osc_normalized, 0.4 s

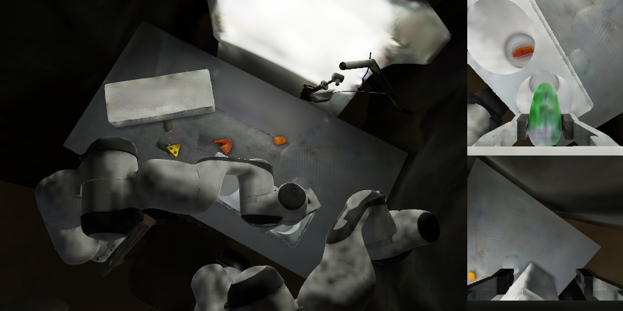R 390 -522 217, -10 14 -98, -82 -57 0, 76. L 303 -302 179, -11 -18 -98, 79 -61 2, 38. Camera 212 -154 1340, 16 9 -98, 48 -88 0

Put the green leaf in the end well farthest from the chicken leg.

[0.000, 0.000, 0.000, -0.004, 0.000, -0.003, -1.00, -0.002, -0.005, 0.001, 0.000, 0.000, 0.000, 0.16]
